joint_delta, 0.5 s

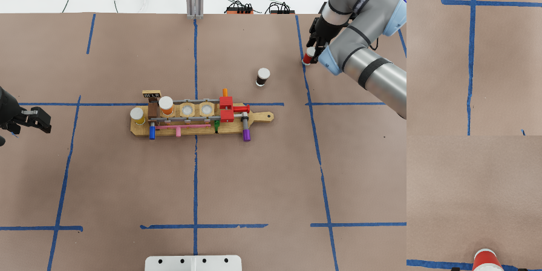R joints 62 -40 40 -63 128 127, 765 -416 50, 0 0 -100, -100 -2 0, 66. L joints -51 -97 -116 -92 -123 128, 437 417 170, 0 -1 -100, -2 100 -1, 72. Camera 173 -11 813, 35 -2 -94, -2 -100 2

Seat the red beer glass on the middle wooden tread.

R500499502498500500460 L500500500500500500499
